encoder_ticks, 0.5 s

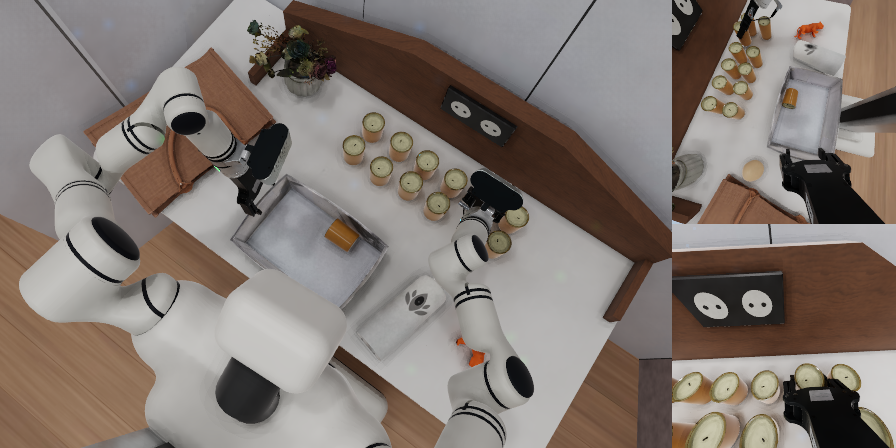R joints 54 114 54 47 9 -43 -114, 550 -116 69, 66 1 -75, 0 -100 -1, 51. L joints -17 -85 90 113 -65 -105 41, 251 254 163, 6 -20 -98, -97 -26 -1, 61. Camera 76 -66 1118, 22 17 -96, 59 -81 -1
2660,3346,2661,2580,2146,1561,751,51,1860,1081,3067,3330,1304,857,2514,61

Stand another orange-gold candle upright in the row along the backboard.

2657,3375,2658,2521,2103,1611,781,37,2045,1009,3115,3433,1411,1050,2688,62
